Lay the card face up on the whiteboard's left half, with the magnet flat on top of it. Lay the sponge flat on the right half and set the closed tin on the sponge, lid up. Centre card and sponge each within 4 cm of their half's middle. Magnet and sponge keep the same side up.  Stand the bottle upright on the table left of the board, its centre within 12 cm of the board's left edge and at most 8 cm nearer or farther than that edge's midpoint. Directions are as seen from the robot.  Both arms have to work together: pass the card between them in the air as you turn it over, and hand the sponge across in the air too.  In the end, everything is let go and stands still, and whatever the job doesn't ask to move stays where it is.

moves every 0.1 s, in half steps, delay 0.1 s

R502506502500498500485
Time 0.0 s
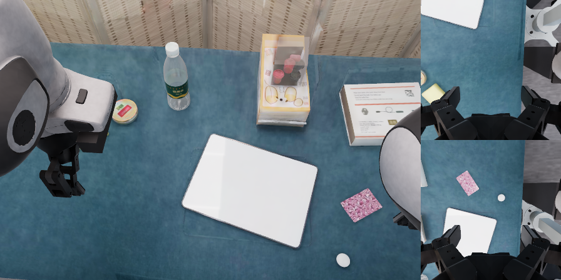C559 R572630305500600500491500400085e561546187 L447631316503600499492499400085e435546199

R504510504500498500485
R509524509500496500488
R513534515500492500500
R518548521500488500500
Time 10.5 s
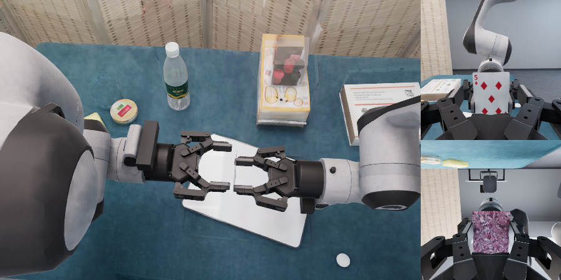C559 R511662327400500506494500400049e575555270 L510654328600500493493500400075e452550274

R492500503 L506500502
hold
hold
hold
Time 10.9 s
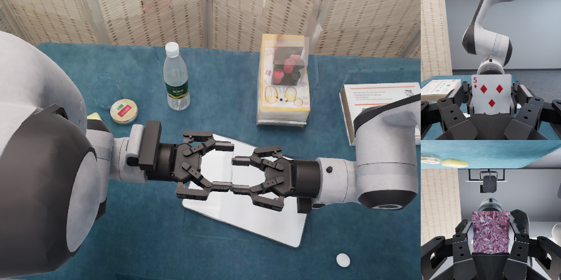C559 R510662328400500507493500400049e575555270 L511654328600500493493500400075e453550274

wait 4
L500500498500500500460
L500500498500500500460
L500500498500500500460
L500500498500500500460
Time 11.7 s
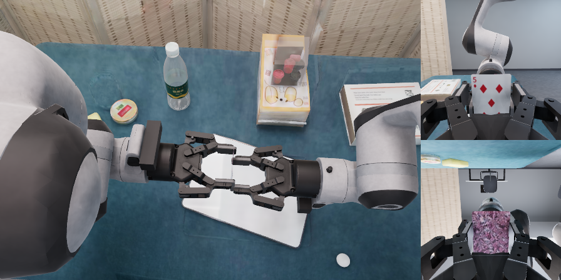C559 R510662328400500507493500400049e575555270 L511654328600500493493500400057e453550274

L500500498500500500460
L500500498500500500460
L500500498500500500460
R500500498500500502517 L500500500500500500460
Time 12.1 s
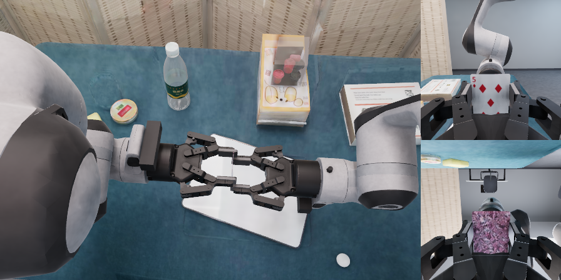C559 R510662328400500507493500400049e575555270 L511654328600500493493500400049e453550274

R500500498500500502517
R500500500500500502517
R502500502500500500511
R514500501 L494500500
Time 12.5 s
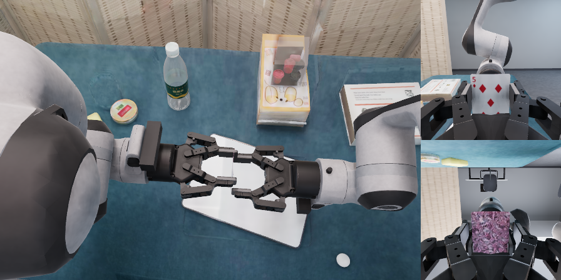C559 R510662328400499507493500400065e575555270 L511654328600500493493500400049e453550274

R526502498 L488500501
R548502492498500496500 L482506503500500506490
R559500490498500494500 L480514505503502512490
R562504477499500484500 L491524511506504526490
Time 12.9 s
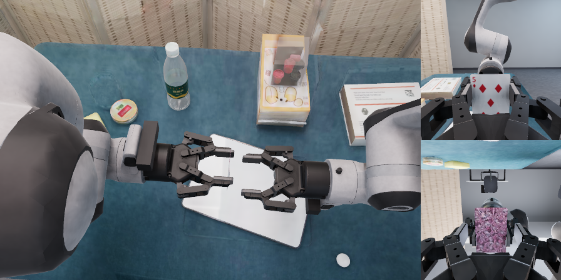C559 R517663327400501507493500400066e576554269 L508655329600503493493500400049e452549273

R556508468498498474500 L499530512507506534490
R551514458497498464500 L505534514507506538490
R549512460497500462500 L505534512507506536490
R549516458497500462500 L503538514507504536490
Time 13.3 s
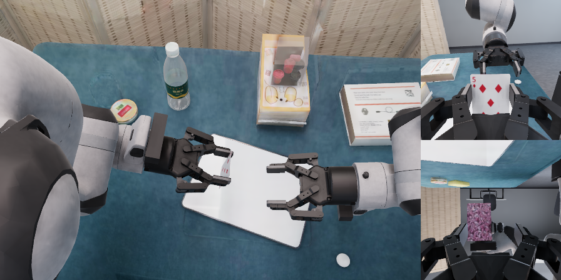C559 R529666322402521507493500400066e575548259 L508661331596526490489503401049e451546268

R549516456497500462500 L505536514507506538490
R549516458497500462500 L505536514507506538490
R551514458497500462500 L503536516507506538490
R551516456497500462500 L503536514507504536490
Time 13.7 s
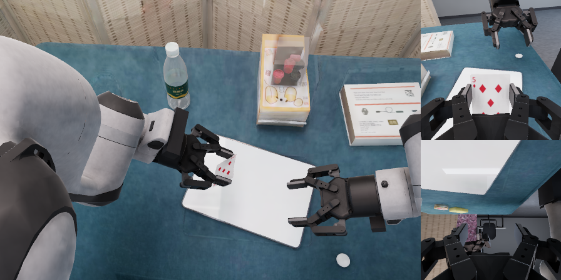C559 R539669314412547506493500400066e571542245 L509669334585551489484505401049e453545265

R551518456497500462500 L503536514507504538490
R551516456497500462500 L503536514507504538490
R551516458495500460500 L503536516507506538490
R549516458495500460500 L503538516507506536490
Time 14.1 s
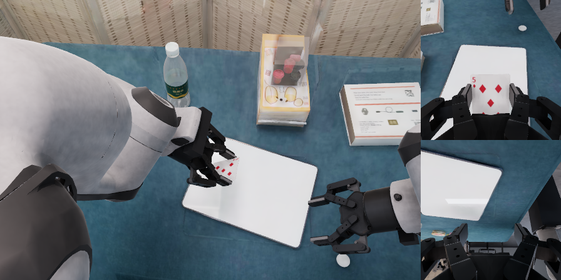C559 R551673306428569505493501400066e566539231 L510676337569572490479506402049e456545263

R549516458497500462500 L501540516507504538490
R551520458497500462500 L501538516507504538490
R551522462497500462500 L503536516507506538490
R540536475497500462500 L501536518507506538490
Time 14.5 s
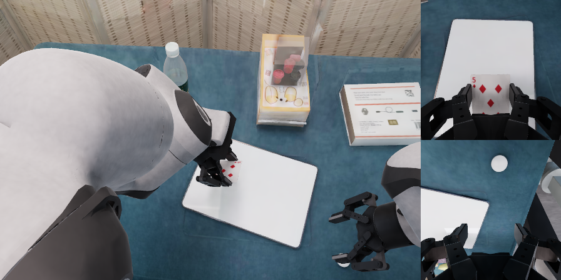C559 R561677298450587504493501400066e561538220 L510684340547588492474505404049e463547263

R533548484497500462500 L501538518507504538490
R525558490495500462500 L501534514507504536490
R520554497495500466500 L499530514506504532490
R514540499498500476500 L497522512504502524490
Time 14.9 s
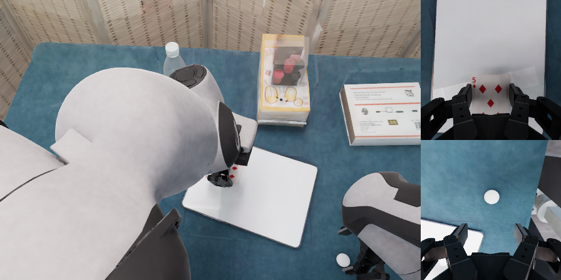C559 R568686295475597502493500400066e559538222 L511691342524597495469503405049e471551264

R514530497499500482500 L497518508503502520490
R514526497499500484500 L496516504503502518490
R510524499499500484500 L496514504503502516490
R508522497499502488500 L498512504503502512490
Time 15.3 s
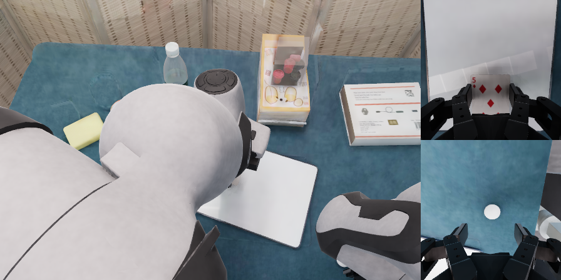C559 R570692295488599501494500400066e560538230 L511694343510599497467501405049e477553264

R508516497499502490500 L494510506503500510490
R508512497499500492500 L496508504501500508490
R506512500499500492500 L498508502501500508490
R506514498499500492500 L498508502501500510490
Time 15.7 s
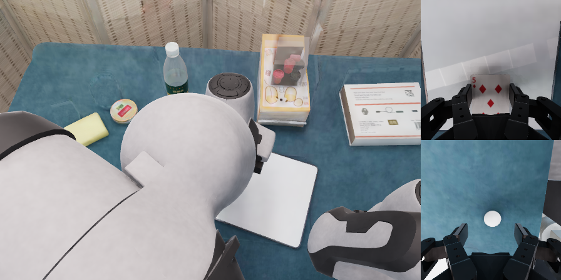C559 R572695295495600501493501400066e561539235 L511696344504600499467500406049e480555263

R508516497497500490500 L496510502503502510490
R504512498498500494500 L498506502502502506490
R502504500 L498502504
L496500504
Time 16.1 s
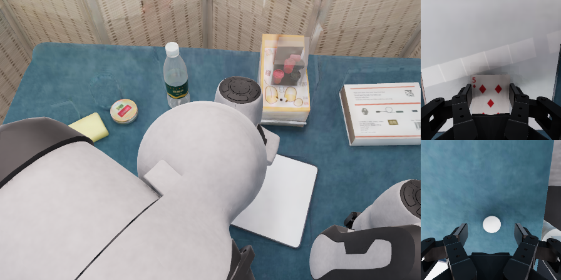C559 R573697295499600500493500400066e563540238 L511697344500600500466500406049e482556263

hold
hold
hold
R500502498500486500483 L498506500
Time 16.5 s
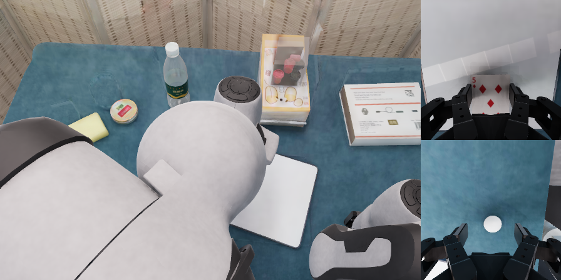C559 R573697295499600500493500400066e563540238 L510697344500600500466500406049e482556263

R500506498500472500483 L498512500
R502506498500480500486 L500512500
R502508498500480502500 L502512502
R500506500500470502500 L502512502
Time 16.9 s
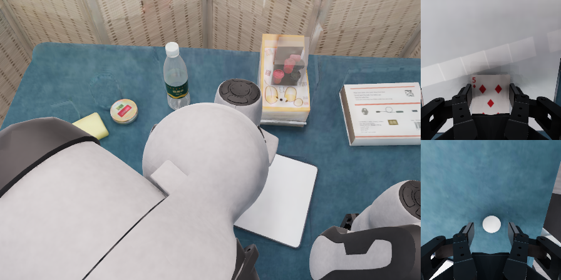C559 R572698295499600499511500401049e563540239 L510699344499600500466500406049e483557264

R500506500500480500500 L500510502
R500506502500480500500 L500512502
R502508502500470500500 L502512502
R502508502500466502500 L500514504
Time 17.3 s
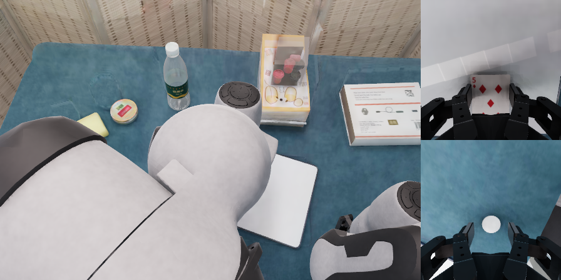C559 R572699295499600499527499404049e564540240 L510701344499600500466500406049e484558264

R502510500500466502500 L500514504
R502510500500466502500 L500514502
R502510500500466502500 L500518500
R500500500500500500500 L500500500
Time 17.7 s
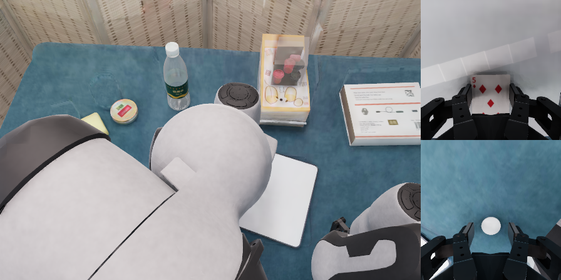C559 R572701294498600499551500414049e566541242 L510702344500600500466500406050e484559265

R500500500500500500500
R498500500500492500500
hold
hold
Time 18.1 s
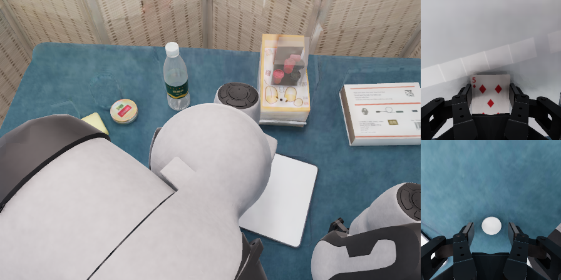C559 R572701295498600499554500416049e566541243 L510702344500600500466500406050e484559265

hold
R500502500500500500460 L500500500500500500536
R500502500500500500460 L500500500500500500536
R502502502500500500460 L500500500500500500536
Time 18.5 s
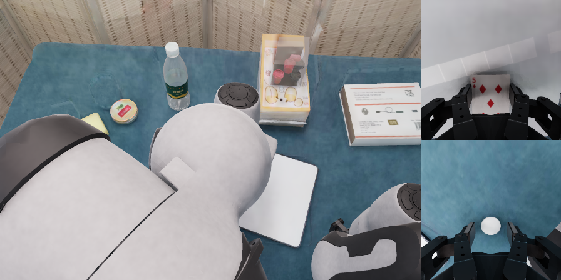C559 R572701294498600498553500415041e566541243 L510702344500600500466500406053e484559265

R502504502500500500464 L500500500500500500528
R502504502500500500473 L500490500500500500519
R502506500500500500473 L500482500500500500510
R502504500500500500473 L496466500
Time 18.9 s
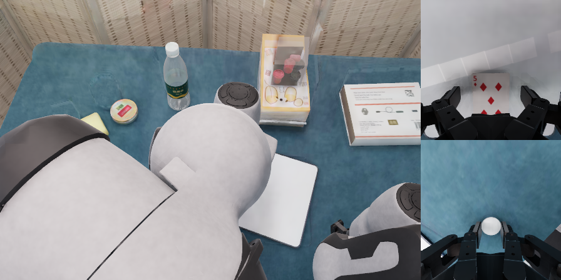C559 R572701295498600498554499416027e567541243 L510701344500600500466500406084e483558265

R502500500 L488458501500498498500
R502488500 L474454504500494496500
R500476500 L464456507500490494500
R492464505500502500490 L451466510500488494500
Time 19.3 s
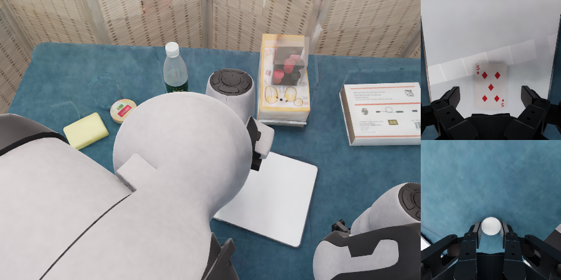C559 R573700295498600499553500415027e566541242 L507693345502600500469501405085e478553262

R484462507 L443474512501486492500
R475468514500506500490 L435478515501486492500
R471472520500510500490 L437478515501486490500
R460482529500514500490 L439478515501486490500
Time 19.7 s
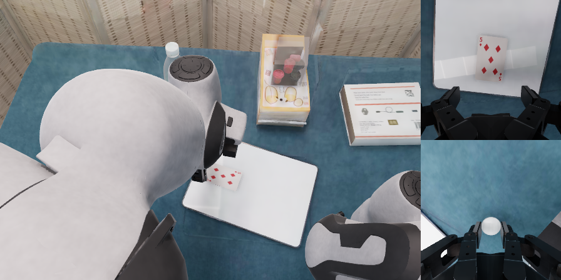C559 R570693297498600499550500414027e560539233 L495687348507600501479503402085e469549262

R452492532498514500490 L439480515501484490500
R449498536498516500490 L437484517501484490500
R449500538500516500490 L437486517501486488500
R451500540500516500490 L437492517503486488500
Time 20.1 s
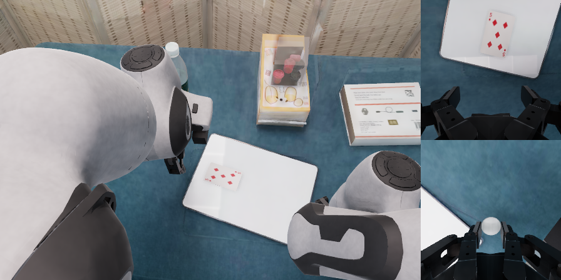C559 R560691304498600499540500409027e559539235 L482683351514599503491504400085e461546262

R449500538500516500490 L437496515501486490500
R449500540500516500490 L437502517501484490500
R451500538500516500490 L437504519501484490500
R451500536498516500490 L435508519503486490500
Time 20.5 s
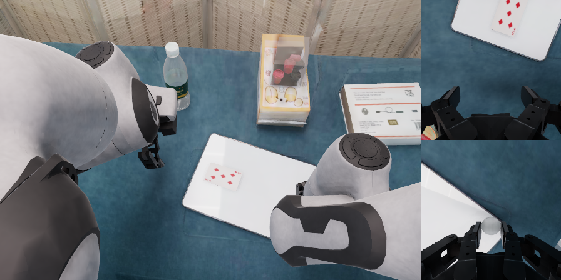C559 R550691312497600500529501404027e560540241 L468683355520598506503505400085e456545264

R449500538498516500490 L435508519501486490500
R449500540498516498490 L437508521501486490500
R451500538500516498490 L438508523501486490500
R451500538500516500490 L437508521501484490500
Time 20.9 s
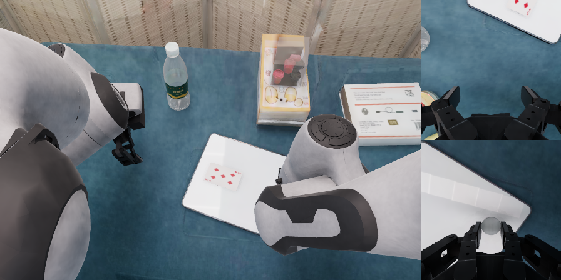C559 R539691320497600500517500402027e562542248 L454684358526596509515506401085e453546267

R451500538500516500490 L437508519501484490500
R451500538498516498490 L435506521501486490500
R451500540500516498490 L436508523503486490500
R451500540500516498490 L436510523501486490500
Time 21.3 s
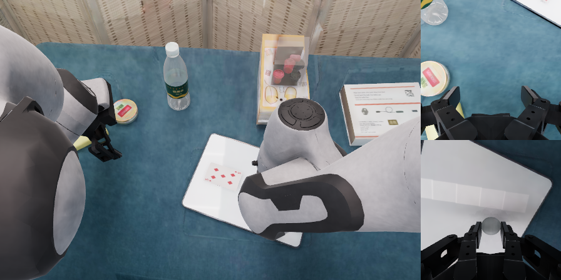C559 R529691328497600500505500400027e562545256 L440685361531594513526505404085e450548272

R451500538500516500490 L437510521501484490500
R451500538498516500490 L437506521501484490500
R451498540500516498490 L436506523503486490500
R453500540500516498490 L435508521503486490500
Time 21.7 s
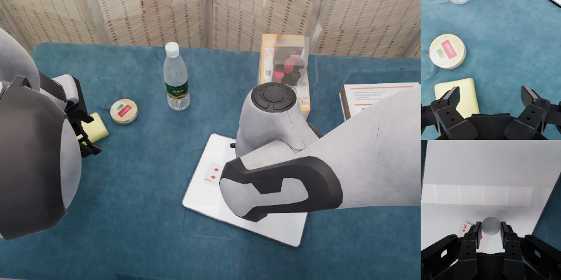C559 R519691336496600500493500400027e561549262 L426687365536592518538503408085e447551278

R453502536500514498490 L437510521501486490500
R474502522500508498490 L463506515502492494500
R483502515500506498490 L471504514502494496500
R485504511500506500490 L473504514502492496500
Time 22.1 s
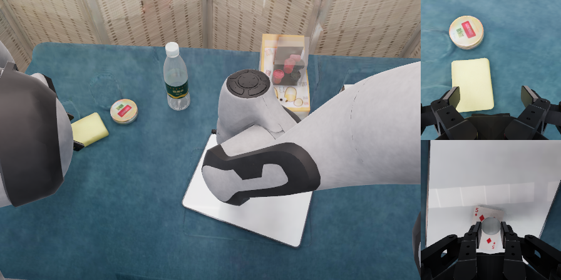C559 R511692342497600500485500401027e558552268 L416688368539589522545502411085e444554283

R479506514500506500490 L463506513502490494500
R485504511 L473504510500494494500
R491502509 L483502509502496496500
R494502504500502498490 L487504509
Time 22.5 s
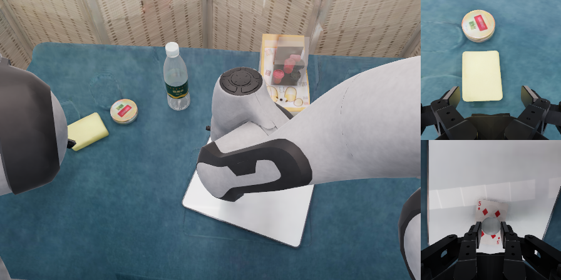C559 R508693344497600501482500402027e557554270 L410688369541588524550501413085e442556285

R492504505 L482504507500496498500
R492504505500502498490 L482502507500496498500
R494502504 L486502507502496498500
R496504502 L488504505502496498500
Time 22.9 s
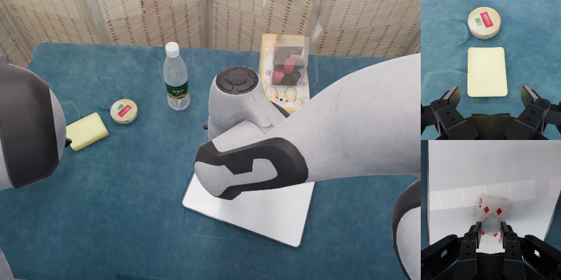C559 R507693345497600500480500402027e557555271 L406689370541588525552500415085e441557287

R496506502 L486504507
R498502502 L490502507
L496500506
hold
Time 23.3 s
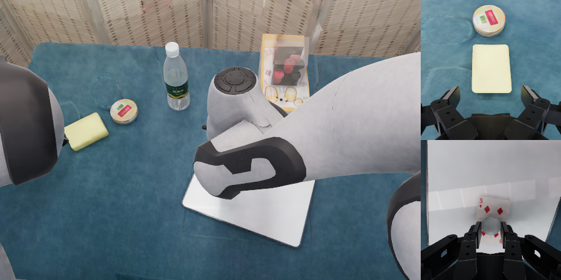C559 R507694345497600500480500402027e556556272 L404689371541587526554500416085e440558288

hold
hold
hold
hold
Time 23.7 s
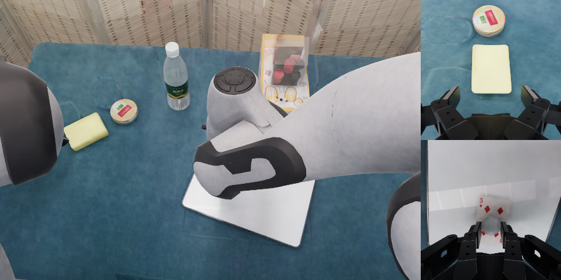C559 R507694345497600500480500402027e556556272 L404689371542587526553500416085e440558288

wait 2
R500506498 L508514503500498498500
R500510498 L515528507
R498516500 L519540511
R496518502 L517536513
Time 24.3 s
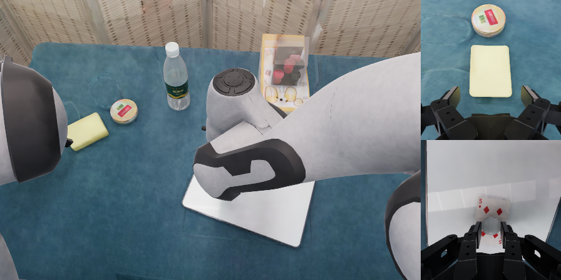C559 R507695345498600500480500402027e556556272 L406693372542587527554499416085e440560290

R496514502 L511520509
R496510502 L506516506
R498508502 L506514506
R498510502 L508516505
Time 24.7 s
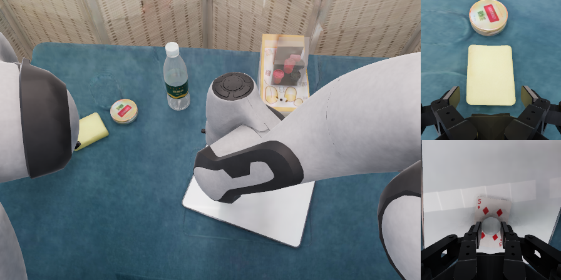C559 R506697345498600500480500402027e556557273 L409698374542587527554499416085e441563293

R498510502 L506514506
R498506504 L504510504
R498506502 L504512504
R498508502 L506514506
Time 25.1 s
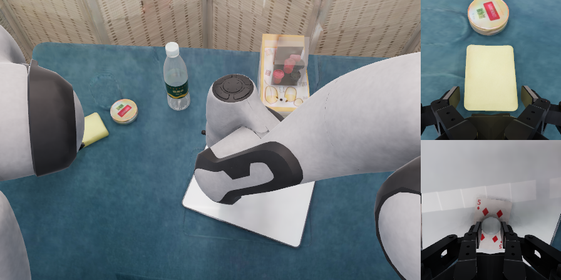C559 R507698345498600500480500402027e555557274 L410701374542587527554499416085e441565295

R498508502 L504512506
R498508502 L502504504
R498508502
R498508502
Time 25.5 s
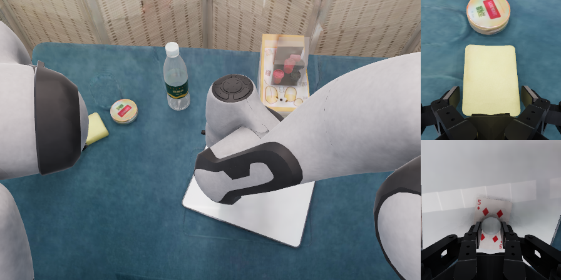C559 R507698345498600501480500402027e555558274 L411703375542587527554500416085e442566296

R498508502
R498508502
R498508502
R498508502
R498508502
R498508502500502502540 L500498498500498500460
R498508502500502502540 L500498498500498500460
R498508502500500502540 L500500500500498500460
R498504500500500500540 L500502502500500500460
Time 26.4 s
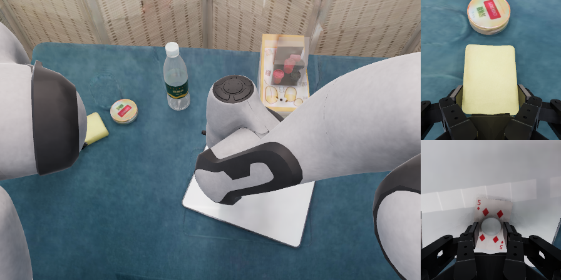C559 R506699345498600501479500402040e555558274 L411702375542587527555500416067e441566295

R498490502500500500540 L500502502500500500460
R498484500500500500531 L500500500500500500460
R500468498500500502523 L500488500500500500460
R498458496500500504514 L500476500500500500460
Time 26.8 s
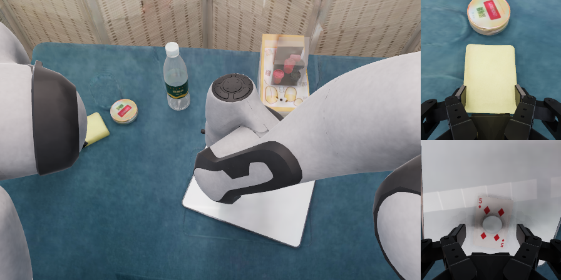C559 R506697345497600501479501402076e556557273 L411702375542587527555500416062e441565295

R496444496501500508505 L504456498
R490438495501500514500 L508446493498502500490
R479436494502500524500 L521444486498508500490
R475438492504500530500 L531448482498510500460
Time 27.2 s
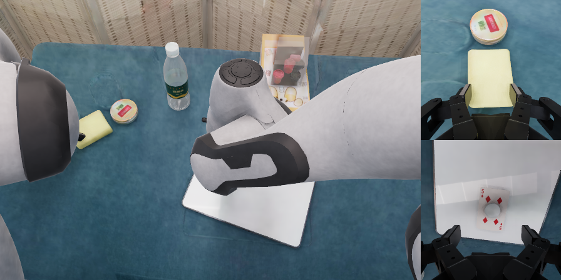C559 R504686346490599503479501402085e558552267 L412694375542587527554500416049e442561290

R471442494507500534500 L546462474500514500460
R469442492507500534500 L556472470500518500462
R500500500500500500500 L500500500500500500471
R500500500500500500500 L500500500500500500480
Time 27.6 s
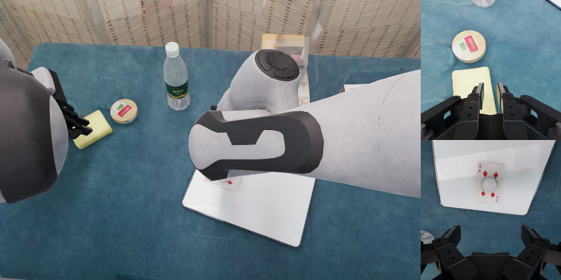C559 R499675345471595507479500402085e561548260 L421687371545587523546500411015e443555284

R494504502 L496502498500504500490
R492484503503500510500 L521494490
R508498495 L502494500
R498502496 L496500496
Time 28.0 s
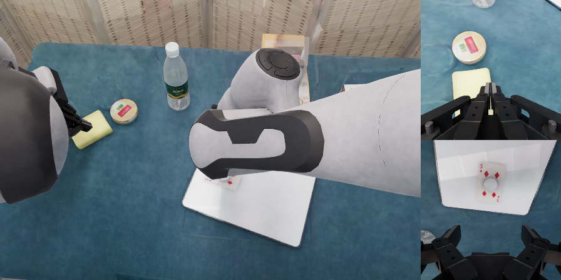C559 R499675346471595507479501402085e561548260 L421687372545587523545500411001e443555284

hold
hold
hold
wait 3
R500496498 L496500500500498500540
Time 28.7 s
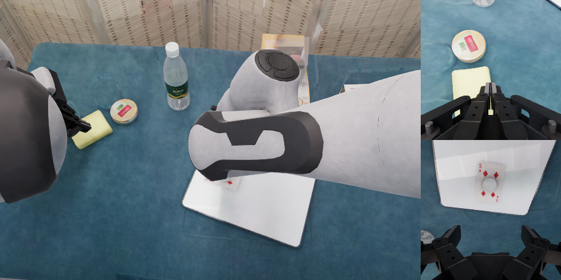C559 R498675346471595507479501402085e561548260 L421687371545587522545500411001e442555284

R498494498500500504500 L492500501500498500540
R496486496500500506500 L480502501500494500540
R498480496501500508500 L470504502502492500540
R496478494501500508500 L462506505502490500540
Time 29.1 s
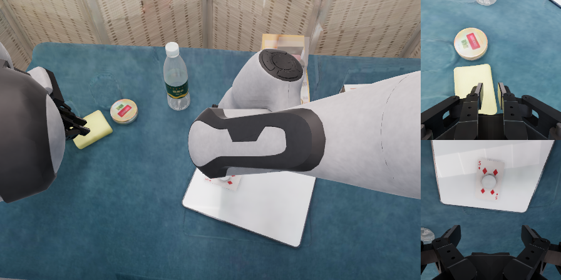C559 R498674345468594507479500402085e562547259 L418687371544587523548499412027e442555284

R495482492501498508500 L466508505500490502540
R498488494500498506500 L474508506500492502540
R500494496 L486504505500494500536
R498492498500500504500 L486504503500496500527
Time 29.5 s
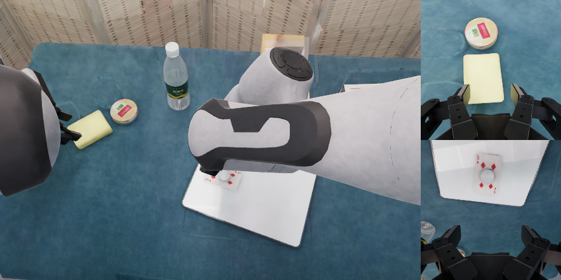C559 R497671345463593508479500402085e562546257 L412688372542587526553500415062e440556285

R498490496 L484504503500496500518
R500488496500498504500 L484504503500496500510
R498490496500498504500 L484506503500496500500
R498492496 L490504503
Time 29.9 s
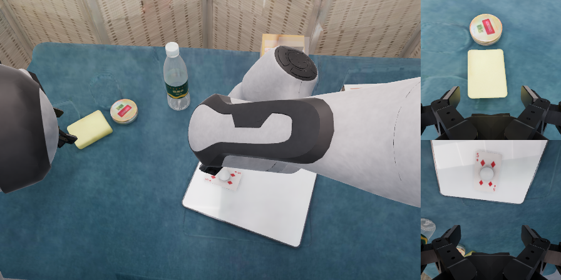C559 R497669344461592508479500402085e562545256 L409688372541587527555500416085e440556285

R500494498500500504500 L490504503500496500500
R498492496 L490502503
R498494496 L492504503
R500496498 L496504502
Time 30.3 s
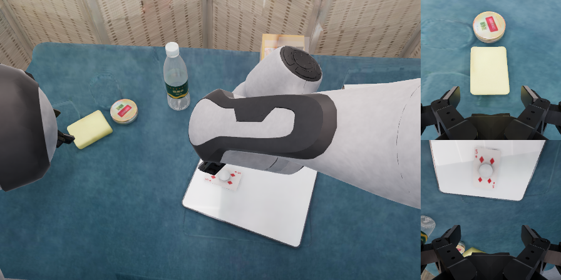C559 R496668344459591508479499402085e562545255 L408688372541587528557500418085e439556286

hold
hold
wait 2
L506516506500498500500
L511530509500496500500
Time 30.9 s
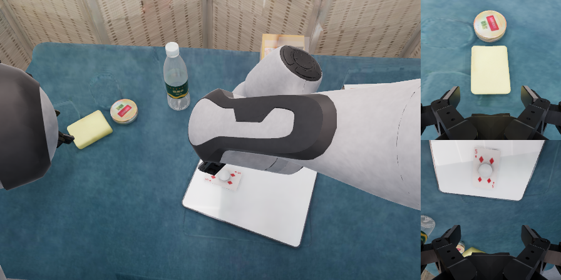C559 R496668344459591508479499402085e562545255 L408689372541587528557500418085e439557287

L515542513500496502500
L513540513500496502500
L509522511
L507518508
